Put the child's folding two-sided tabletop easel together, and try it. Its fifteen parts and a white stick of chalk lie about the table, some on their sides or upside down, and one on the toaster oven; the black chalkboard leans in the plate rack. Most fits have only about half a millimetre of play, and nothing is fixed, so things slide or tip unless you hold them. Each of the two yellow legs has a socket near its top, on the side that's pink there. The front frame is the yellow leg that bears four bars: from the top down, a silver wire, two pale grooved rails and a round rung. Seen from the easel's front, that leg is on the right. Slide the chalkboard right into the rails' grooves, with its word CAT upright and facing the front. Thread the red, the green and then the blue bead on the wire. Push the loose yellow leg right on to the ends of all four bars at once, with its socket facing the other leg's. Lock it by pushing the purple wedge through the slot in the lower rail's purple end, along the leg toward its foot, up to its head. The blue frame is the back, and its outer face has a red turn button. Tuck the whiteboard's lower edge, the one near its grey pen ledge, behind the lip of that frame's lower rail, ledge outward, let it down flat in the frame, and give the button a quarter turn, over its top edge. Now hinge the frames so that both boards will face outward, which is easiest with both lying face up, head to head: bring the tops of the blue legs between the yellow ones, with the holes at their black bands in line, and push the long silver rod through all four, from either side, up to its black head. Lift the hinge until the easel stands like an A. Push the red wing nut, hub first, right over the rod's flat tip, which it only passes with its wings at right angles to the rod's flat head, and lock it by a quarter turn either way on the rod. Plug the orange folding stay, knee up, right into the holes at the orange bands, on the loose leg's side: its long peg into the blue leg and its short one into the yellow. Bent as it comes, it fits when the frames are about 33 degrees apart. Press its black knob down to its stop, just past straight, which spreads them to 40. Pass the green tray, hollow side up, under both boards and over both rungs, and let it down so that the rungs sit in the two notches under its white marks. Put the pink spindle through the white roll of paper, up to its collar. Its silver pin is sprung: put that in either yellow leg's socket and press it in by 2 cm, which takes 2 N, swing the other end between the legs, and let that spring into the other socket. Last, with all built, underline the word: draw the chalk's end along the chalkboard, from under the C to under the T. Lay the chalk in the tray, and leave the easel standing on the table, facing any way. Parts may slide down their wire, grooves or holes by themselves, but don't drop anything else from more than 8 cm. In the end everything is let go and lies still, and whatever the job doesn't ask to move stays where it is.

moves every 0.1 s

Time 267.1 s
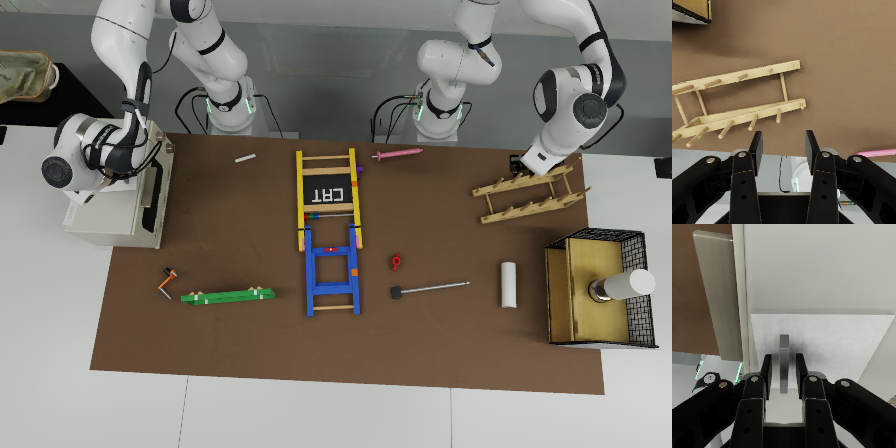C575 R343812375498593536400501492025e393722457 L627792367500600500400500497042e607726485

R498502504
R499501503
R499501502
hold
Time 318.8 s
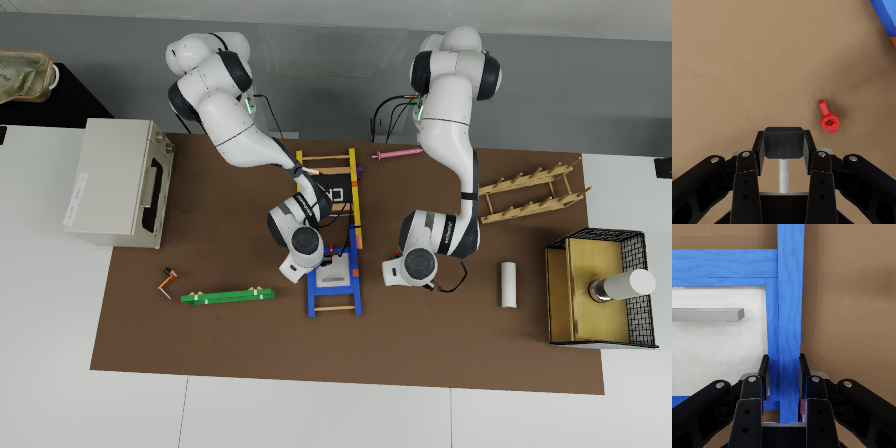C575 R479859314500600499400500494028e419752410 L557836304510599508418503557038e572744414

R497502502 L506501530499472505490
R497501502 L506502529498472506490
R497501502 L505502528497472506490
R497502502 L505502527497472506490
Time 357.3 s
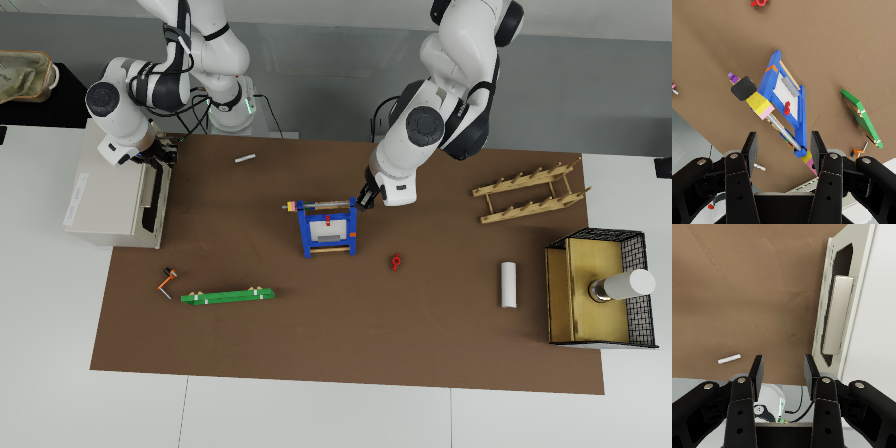C575 R379791372500600500400500497042e403723489 L517758337477597495447484417052e582726443

L533521500494525490500
L533525499494525491500
L531530495493525491500
L529533491492525492500
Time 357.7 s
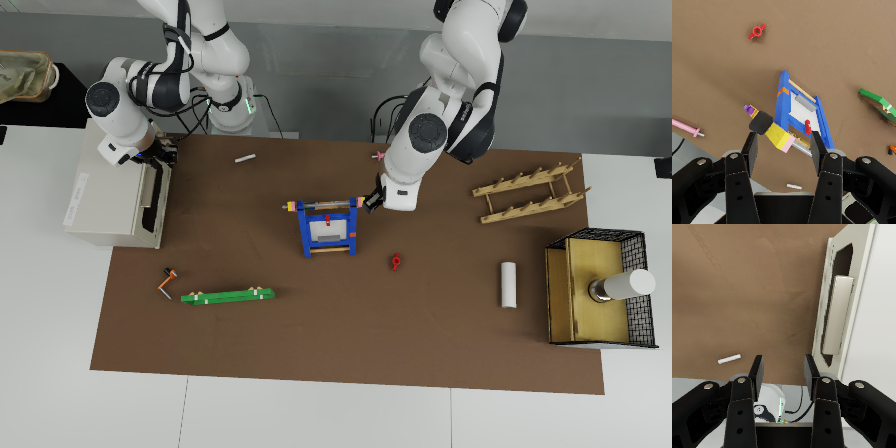C575 R379791372500600500400500497042e403723489 L525764336484598494428484432052e584725445

L527536487492525492500
L526538485492525493500
L525540483492524493500
L524541482492524493500
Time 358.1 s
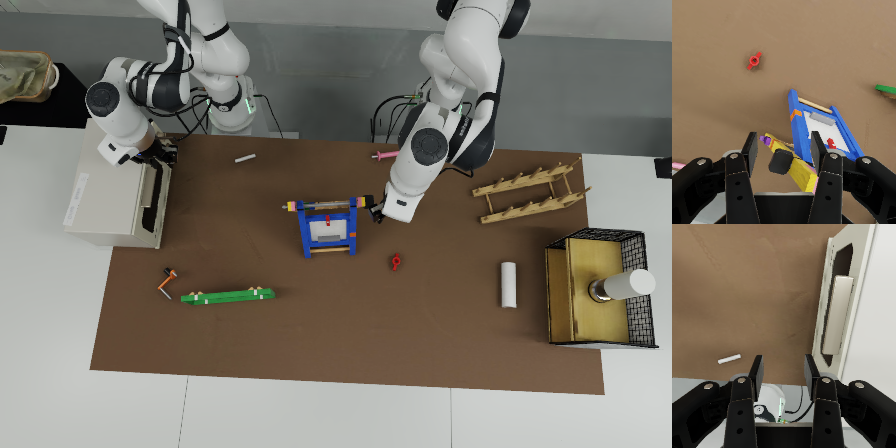C575 R379791372500600500400500497042e403723489 L532777330489599489411485457052e586725447

L518531487494518494500
L516532489495516494500
L515533489494516495500
L515535488494515495500
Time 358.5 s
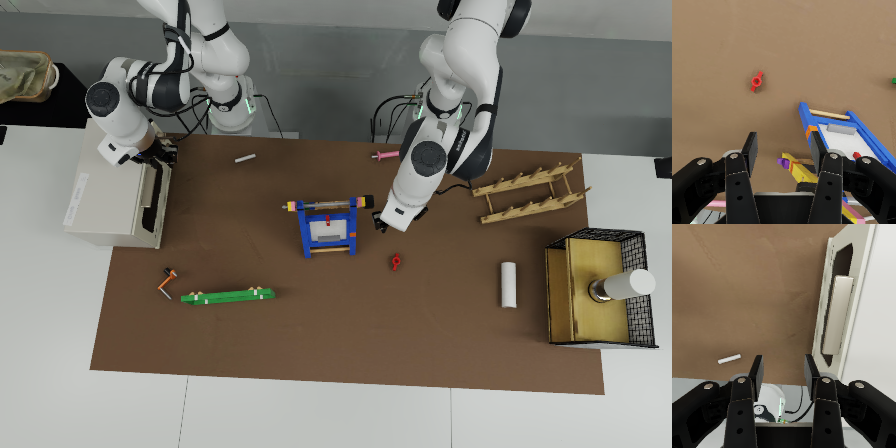C575 R379791372500600500400500497042e403723489 L536788326491599485404487475052e586725447

L516540490495515495500
L516543491495514495500
L516545491495514495500
L512533494497510496500
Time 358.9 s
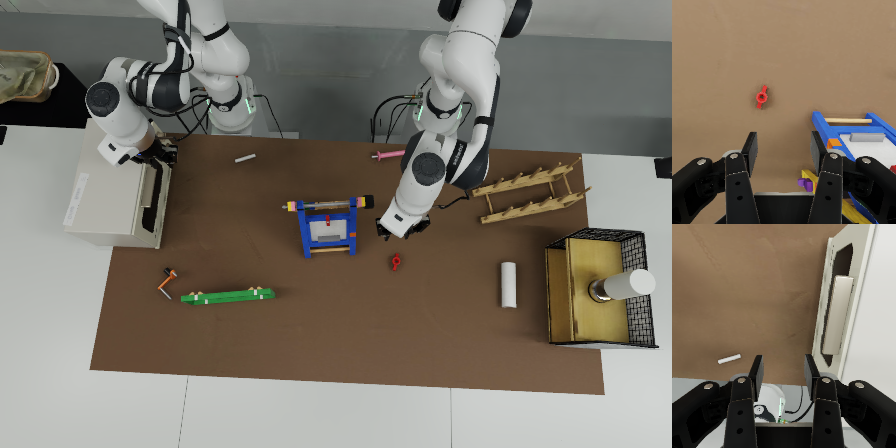C575 R379791372500600500400500497042e403723489 L540800323492598482401490490052e587725447

L511534495497509496500
L511537494497510496500
L511544493496511496500
L510536494497508496500
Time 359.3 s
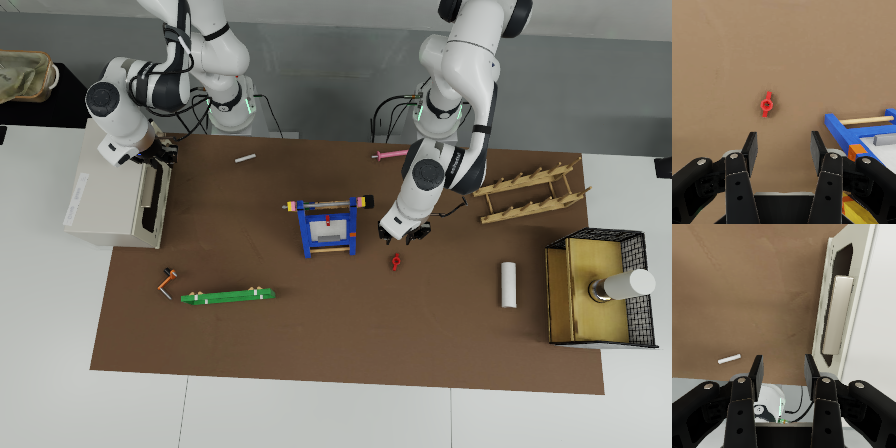C575 R379791372500600500400500497042e403723489 L542811322492598480400492501052e587725446

L509538494498507496500
L508539494498507496500
L509545494497508496500
L508536494498506497500
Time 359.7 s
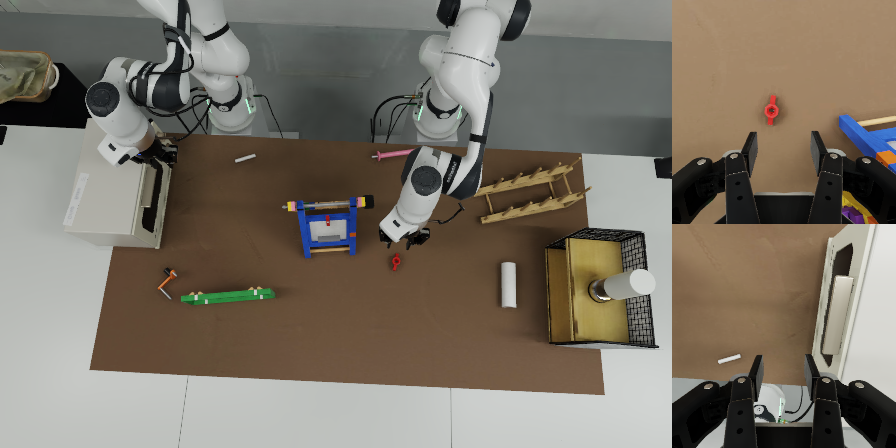C575 R379791372500600500400500497042e403723489 L544823322493597478401495509052e586726444

L508539495498506497500
L507537495498506497500
L507538496498506497500
L507536496499505497500
